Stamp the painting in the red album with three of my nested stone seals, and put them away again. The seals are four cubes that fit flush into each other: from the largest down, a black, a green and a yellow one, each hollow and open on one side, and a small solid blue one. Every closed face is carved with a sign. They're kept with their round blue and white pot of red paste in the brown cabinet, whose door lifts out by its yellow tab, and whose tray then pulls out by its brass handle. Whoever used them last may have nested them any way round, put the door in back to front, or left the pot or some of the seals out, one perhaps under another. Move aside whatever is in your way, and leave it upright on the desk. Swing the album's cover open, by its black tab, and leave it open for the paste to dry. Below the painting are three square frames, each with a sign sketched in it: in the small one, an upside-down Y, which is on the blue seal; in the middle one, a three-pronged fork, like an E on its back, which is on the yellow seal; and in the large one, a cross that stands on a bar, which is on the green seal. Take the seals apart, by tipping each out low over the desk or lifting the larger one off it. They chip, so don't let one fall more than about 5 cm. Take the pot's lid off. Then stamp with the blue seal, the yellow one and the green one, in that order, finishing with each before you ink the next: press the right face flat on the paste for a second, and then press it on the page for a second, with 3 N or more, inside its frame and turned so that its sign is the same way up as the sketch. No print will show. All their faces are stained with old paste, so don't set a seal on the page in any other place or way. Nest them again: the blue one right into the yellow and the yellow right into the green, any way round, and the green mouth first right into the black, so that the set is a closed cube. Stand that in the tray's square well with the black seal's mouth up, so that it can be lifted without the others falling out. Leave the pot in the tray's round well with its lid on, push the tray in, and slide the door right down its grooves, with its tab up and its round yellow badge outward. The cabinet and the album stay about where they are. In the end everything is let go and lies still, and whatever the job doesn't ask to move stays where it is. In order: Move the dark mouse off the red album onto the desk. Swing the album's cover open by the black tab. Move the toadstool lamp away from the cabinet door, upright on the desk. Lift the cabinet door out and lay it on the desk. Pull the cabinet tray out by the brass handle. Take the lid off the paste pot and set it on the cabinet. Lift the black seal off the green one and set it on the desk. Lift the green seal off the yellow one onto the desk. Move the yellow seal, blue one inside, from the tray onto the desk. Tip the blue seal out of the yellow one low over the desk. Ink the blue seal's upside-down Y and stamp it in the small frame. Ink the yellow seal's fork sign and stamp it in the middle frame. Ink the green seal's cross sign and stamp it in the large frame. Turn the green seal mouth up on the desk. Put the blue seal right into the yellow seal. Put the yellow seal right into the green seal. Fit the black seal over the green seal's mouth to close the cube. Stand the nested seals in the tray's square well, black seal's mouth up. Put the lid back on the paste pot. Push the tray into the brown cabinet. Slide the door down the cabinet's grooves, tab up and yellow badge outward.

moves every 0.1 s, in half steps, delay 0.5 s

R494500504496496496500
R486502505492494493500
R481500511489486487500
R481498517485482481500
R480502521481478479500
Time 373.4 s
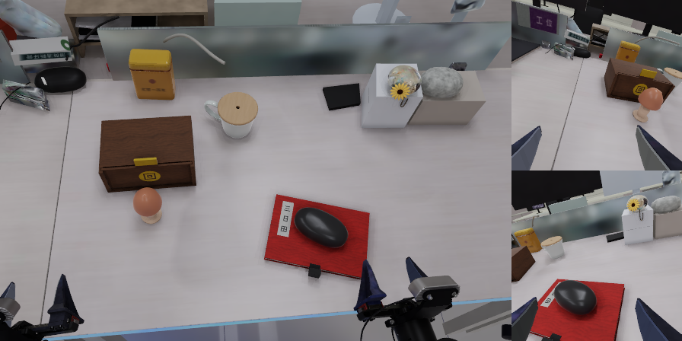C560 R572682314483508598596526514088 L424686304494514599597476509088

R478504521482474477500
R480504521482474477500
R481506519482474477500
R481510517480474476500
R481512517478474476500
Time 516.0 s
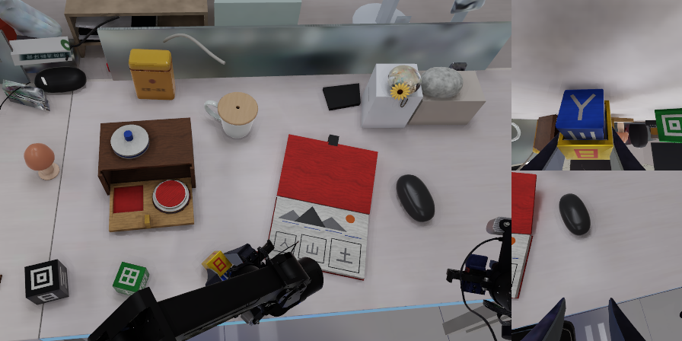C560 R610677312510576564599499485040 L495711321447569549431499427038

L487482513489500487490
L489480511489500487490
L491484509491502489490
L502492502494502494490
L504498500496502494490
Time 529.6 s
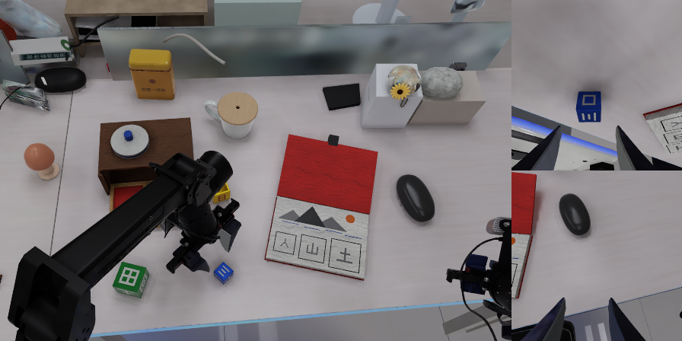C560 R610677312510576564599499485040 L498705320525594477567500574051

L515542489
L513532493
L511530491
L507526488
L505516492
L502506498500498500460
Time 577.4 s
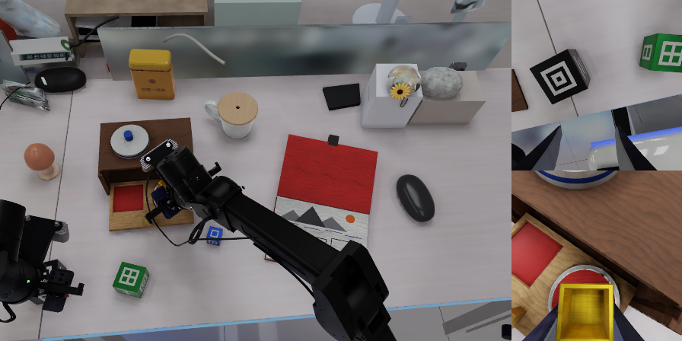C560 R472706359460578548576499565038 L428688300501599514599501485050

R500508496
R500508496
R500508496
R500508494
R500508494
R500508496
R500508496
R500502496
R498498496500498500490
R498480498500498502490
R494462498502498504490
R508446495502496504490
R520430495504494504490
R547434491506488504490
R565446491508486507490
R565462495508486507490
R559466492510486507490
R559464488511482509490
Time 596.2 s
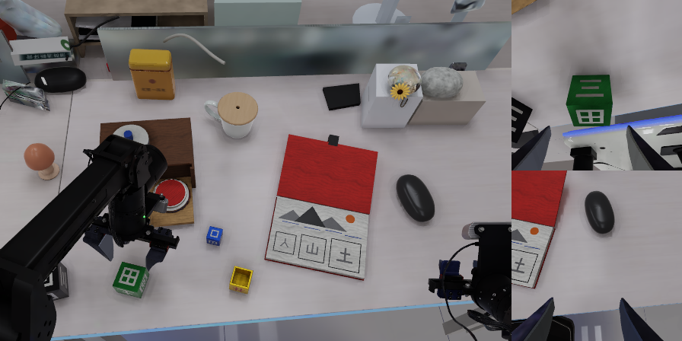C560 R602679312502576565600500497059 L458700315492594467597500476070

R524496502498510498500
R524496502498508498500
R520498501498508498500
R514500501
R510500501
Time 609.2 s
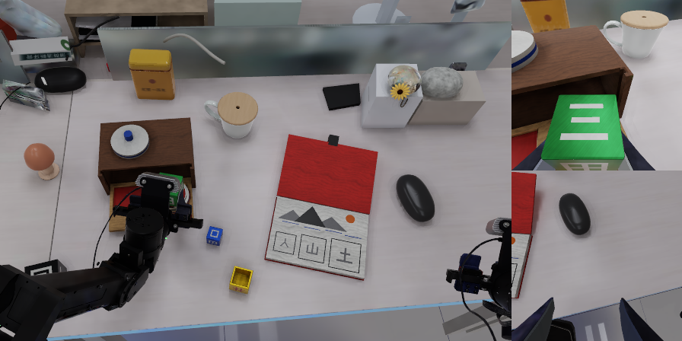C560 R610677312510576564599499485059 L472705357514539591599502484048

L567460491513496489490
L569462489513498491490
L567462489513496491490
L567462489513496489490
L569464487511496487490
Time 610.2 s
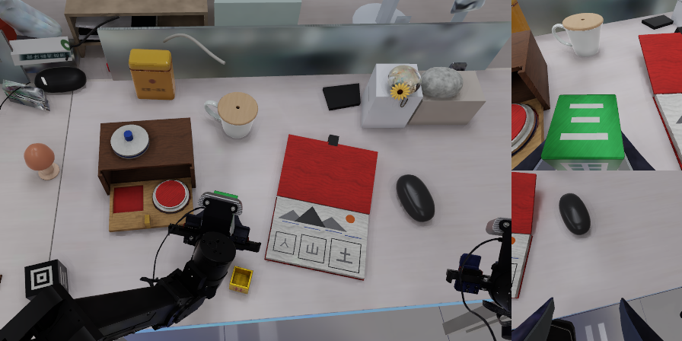C560 R610677312510576564599499485059 L501702346516539591598505481048

L569464485509496487490
L569464485509494487490
L565464487509494487490
L567470485509496489490
L569474485509494489490
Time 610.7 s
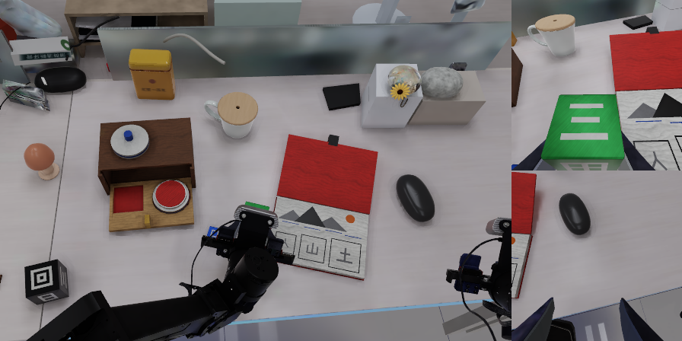C560 R610677312510576564599499485059 L518702340517538591598505480048

L567474485509494487490
L569476483509496487490
L571478483509494487490
L569480483507494486490
L563480482507494486490
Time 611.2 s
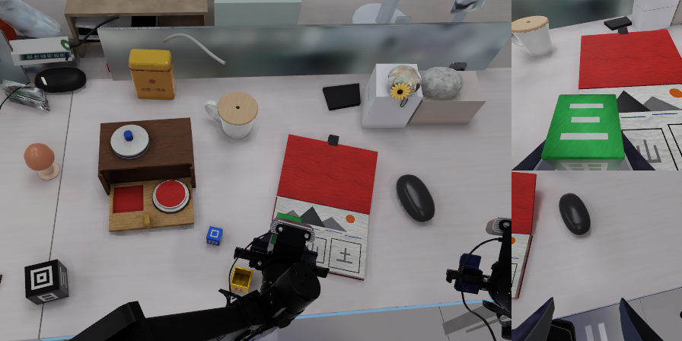C560 R610677312510576564599499485059 L533702334517538591598506479048

L555476490507494486490
L546472495509494487490
L538470495509494487490
L532470496509494487490
L522468500507494486490
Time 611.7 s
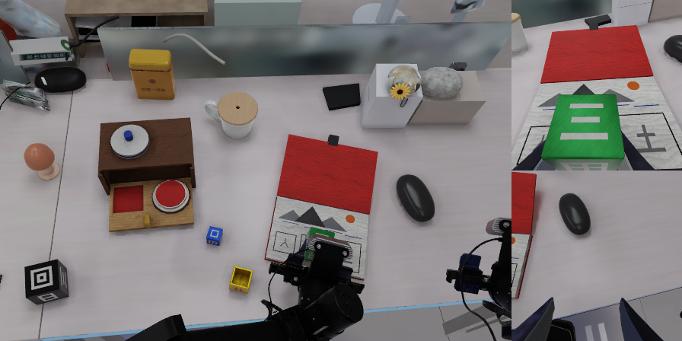C560 R610677312510576564599499485059 L549706328518538591597506478048

L520466501507494486490
L520464503507492486490
L520466501509494487490
L520468499507494486490
L520466501507494486490
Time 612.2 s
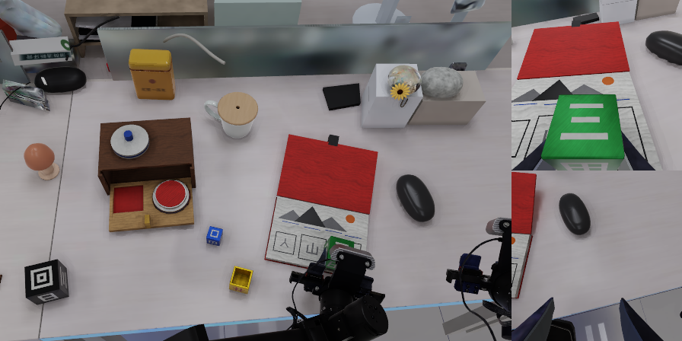C560 R610677312510576564599499485059 L557708326519537591597506478048

L520464501509494487490
L512464503509494487490
L508464505509494487490
L506462506507494486490
L506462506507494484490
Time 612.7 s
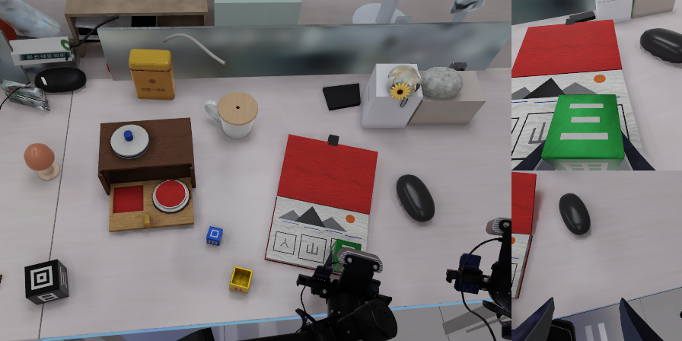C560 R610677312510576564599499485059 L560708325518538591597507478048

L506462506507494484490
L508462507509494485490
L506466506507496488490
L506476502505498492490
L502486500
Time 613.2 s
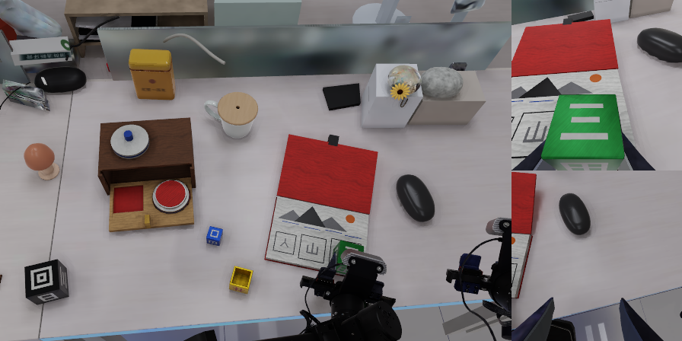C560 R610677312510576564599499485059 L561709324518538591597507478048

L502488500
L502492500
hold
hold
hold
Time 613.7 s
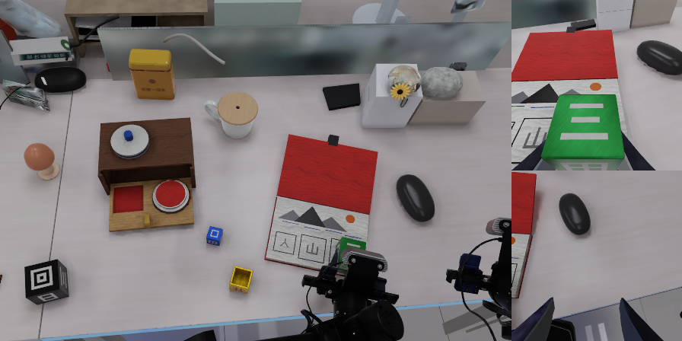C560 R610677312510576564599499485059 L562706325518534592598503480048

L502500506
L501502512
L501508518
L501514518498498502490
L503520518
L501526512
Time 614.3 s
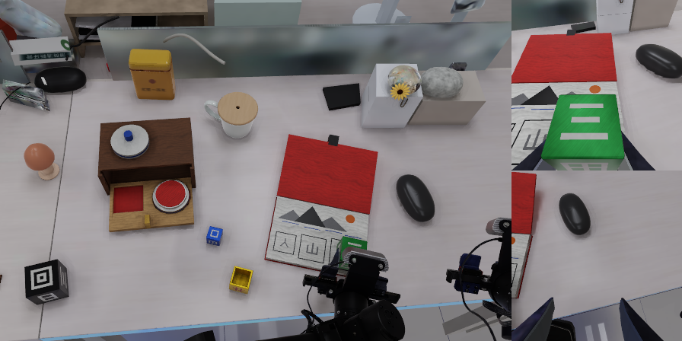C560 R610677312510576564599499485059 L562704325518533593598502480048

L499526508
L500524504
L500520500
L502520500
L502520500
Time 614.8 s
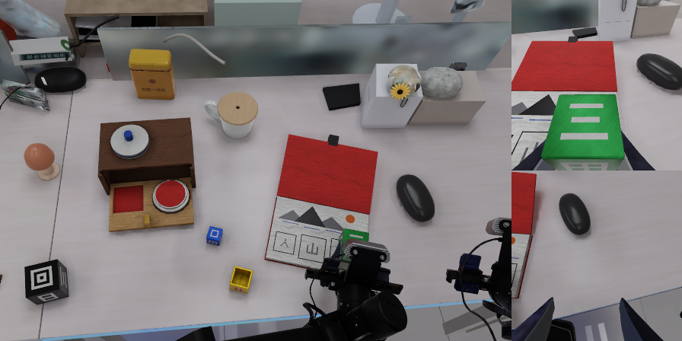C560 R610677312510576564599499485059 L563702329517532593598500482048

L500520500
L500516500
L498510500
L498508500
L500504500
hold
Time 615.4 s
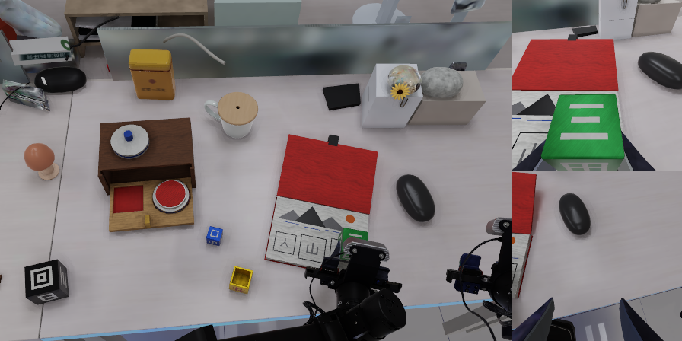C560 R610677312510576564599499485059 L563704329517533593598500482048

hold
hold
L502508498
L502516496
L502522496500502500490
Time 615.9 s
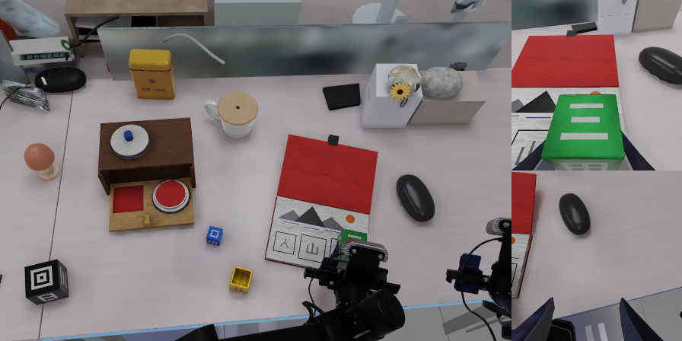C560 R610677312510576564599499485059 L563705329517534593598501482048

L502520496
L504518496
L502514496
L502514496500502502490
L500514494
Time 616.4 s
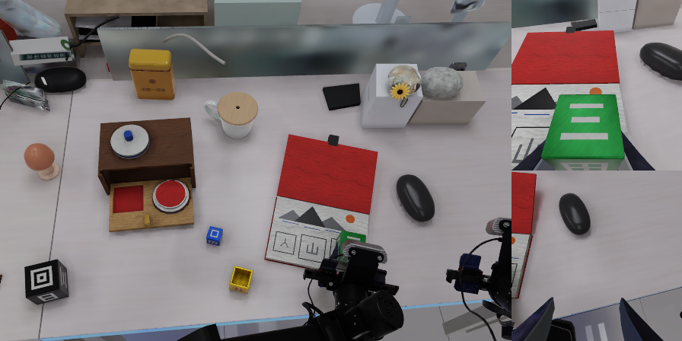C560 R610677312510576564599499485059 L563708329517534593598502481048

L500516494498502504490
L500518494496502504490
L500520494496504506490
L500520494496504506490
L500520494496504506490
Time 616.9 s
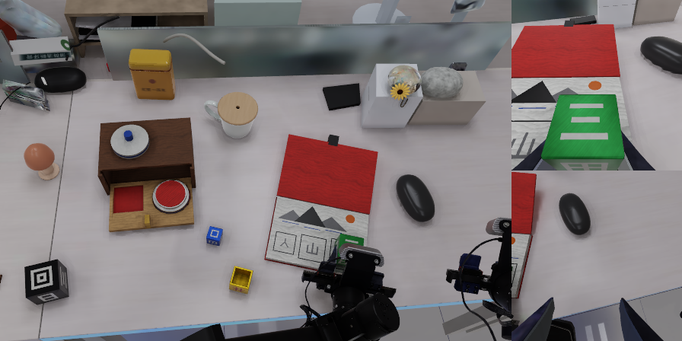C560 R610677312510576564599499485059 L563710329517534593598501481048

L500520494496504506490
L500520494496504506490
L500520494496504506490
L500520494496504506490
L500518494498502506490
L500518494498502506490
L500516494498502506490
L500516496498502504490
L500516496498502504490
L500514496
L500516494498502504490
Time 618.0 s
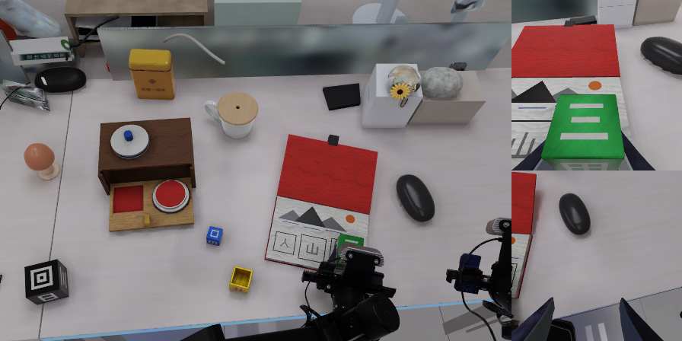C560 R610677312510576564599499485059 L563710329517534593598501481048

L500516496498502504490
L500516494498502504490
L500516494498502504490
L500516494498502504490
L500516496498502504490
L500510496
L498504496
L498484498500500502490
L496466500500500500490
L474450498500496500490
L454434497502490496490
L434434497507482492490
L424434501509478489490
L420440502511476487490
L420442502513474487490
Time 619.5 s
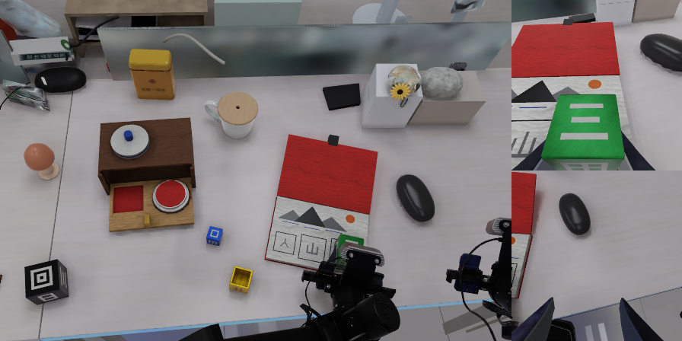C560 R610677312510576564599499485059 L562710328518536592598503480048

L420444500513474485490
L422444500513474485490
L420448502513474487490
L418452500513474489490
L418456500513474489490
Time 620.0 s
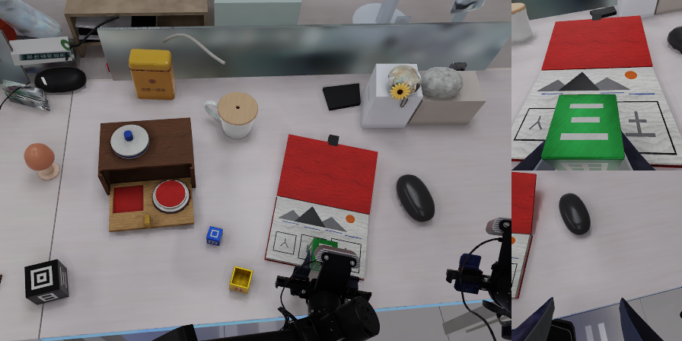C560 R610677312510576564599499485059 L545707325509540591599507487048

L420458498513476489490
L418460500513476489490
L420460498513476489490
L418460498515474491490
L418462498515474491490
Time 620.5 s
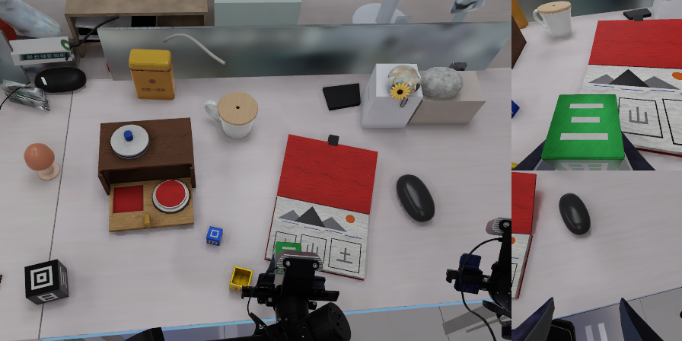C560 R610677312510576564599499485059 L528704322499539592600506499048

L418464498515474493490
L418466498515476493490
L418468498515476493490
L422468498517476493490
L424476499517476493490
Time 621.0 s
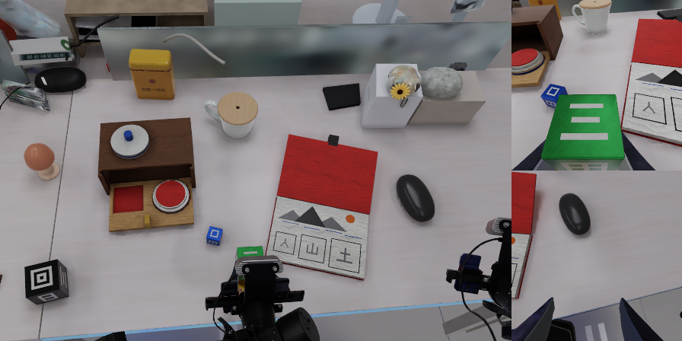C560 R610677312510576564599499485059 L511704319488539591599505511048

L422482498516478495490
L422486498516478495490
L424486501516478495490
L424488501518478495490
L430488501518480497490
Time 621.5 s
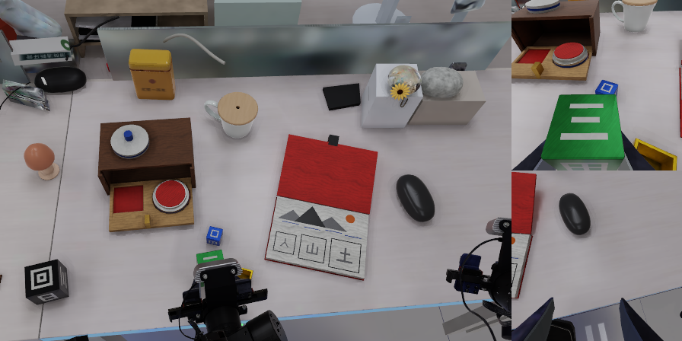C560 R610677312510576564599499485059 L492704316476539589597505524048

L456480505518486495490
L468480506518488495490
L467484508518488495490
L466486506516488497490
L473482508518488497490
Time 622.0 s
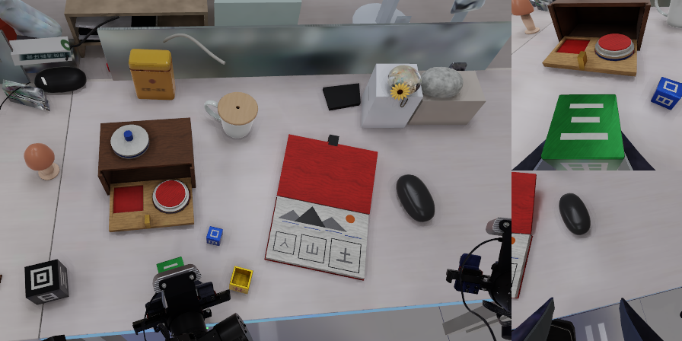C560 R610677312510576564599499485059 L473709313464540584593506537048

L487484509518492497490
L493486512518494497490
L495488512516494499490
L497486510514494499490
L497492508512496499490
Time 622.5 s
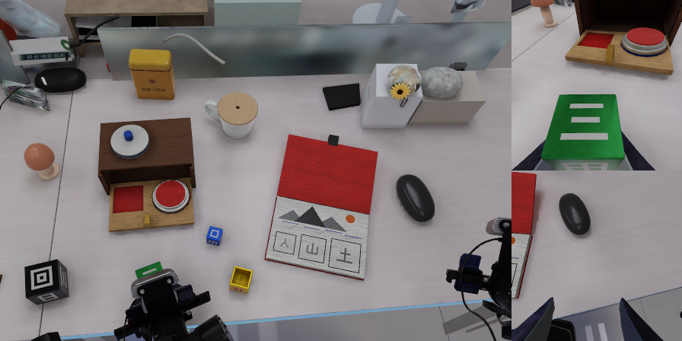C560 R610677312510576564599499485059 L466712312460540583591505542048

L498496506510496499490
L498498506508498499490
L498498504506498498490
L500498504
hold
